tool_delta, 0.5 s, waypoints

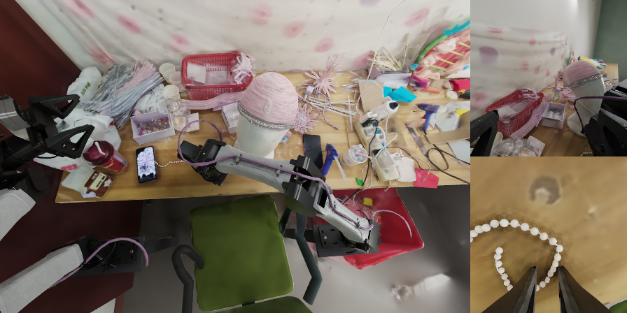R -63 700 188, -4 100 5, 84 6 -54, 19. L -334 362 236, 82 -12 56, 57 -2 -82, 90. Camera 714, 2 93 35, 100 -3 0

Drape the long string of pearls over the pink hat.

R501501505498501501486 L500500500500500500500
